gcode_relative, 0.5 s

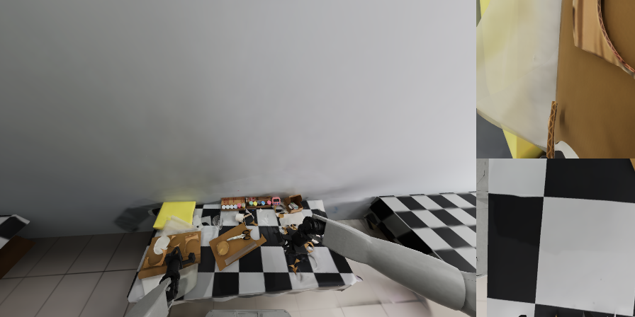R 370 -175 214, -15 39 -91, 99 8 -13, 26. L 410 410 83, 87 26 -42, -40 -11 -91, 3. Base. Camera 156 60 973, 77 0 -64, 0 -100 0

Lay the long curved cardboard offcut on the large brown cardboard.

T1 G91 G1 X0.0 Y0.0 Z0.0 A0.0 B0.0 C0.0 S27.4
T2 G91 G1 X1.6 Y-0.2 Z-12.6 A0.0 B-0.2 C-0.4 S0.0
